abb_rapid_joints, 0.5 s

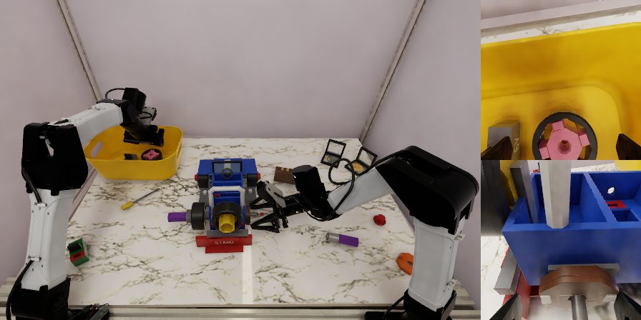R joints 36 112 49 29 -54 -23, 270 -47 64, -6 94 -34, 100 4 -9, 74. L joints -8 133 120 -46 -1 1, 574 340 108, 53 -2 -85, -11 -99 -5, 90. Camera -161 -1 647, 76 0 -65, 0 -100 1
T_ROB_R: MoveAbsJ [35.5,112.2,48.6,28.7,-53.9,-23.4], vmax, fine, tool0;
T_ROB_R: g_MoveTo 73.5;
T_ROB_L: MoveAbsJ [-7.5,132.7,119.8,-45.6,-1.4,1.1], vmax, fine, tool0;
T_ROB_L: g_MoveTo 89.9;

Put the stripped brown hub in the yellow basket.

T_ROB_R: MoveAbsJ [36.1,114.7,50.8,29.7,-53.4,-22.8], vmax, fine, tool0;
T_ROB_R: g_MoveTo 74.2;
T_ROB_L: g_MoveTo 90.1;
